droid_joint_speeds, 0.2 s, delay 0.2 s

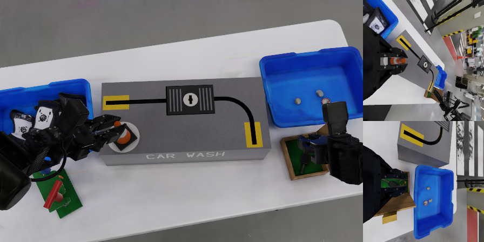R joints 88 -104 -51 -116 -108 9 -37, 423 -336 86, 50 -1 -86, -1 -100 0, 21. L joints 66 120 36 -103 78 -2 -16, 505 173 208, 39 -66 -64, -86 -51 -1, 19. Camera 139 71 1118, 36 -6 -93, -16 -99 0

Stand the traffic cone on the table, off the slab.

[0.17, -0.15, 0.05, 0.15, 0.03, -0.20, 0.07, 1.00, 0.00, 0.00, 0.00, 0.00, 0.00, 0.00, 0.00, 1.00]
